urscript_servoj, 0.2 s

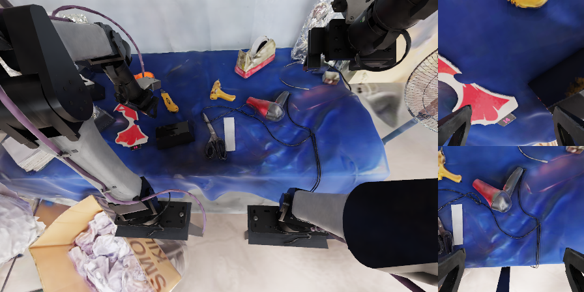R joints -13 74 90 -78 -6 -11, 276 -234 310, 47 0 -88, 0 -100 0, 90. L joints 14 103 75 -61 1 37, 322 271 100, 3 0 -100, -39 -92 -1, 73. Camera -59 -25 552, 48 6 -87, 5 -100 -4
servoj([-0.2213, 1.2957, 1.5691, -1.3658, -0.1027, -0.1971]) # right
rq_move(0) # right
servoj([0.2469, 1.8021, 1.3153, -1.0568, 0.0099, 0.6544]) # left
rq_move(47) # left

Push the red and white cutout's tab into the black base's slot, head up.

servoj([0.3600, 1.9145, 1.4052, -0.9900, 0.0114, 0.3249]) # left
rq_move(44) # left
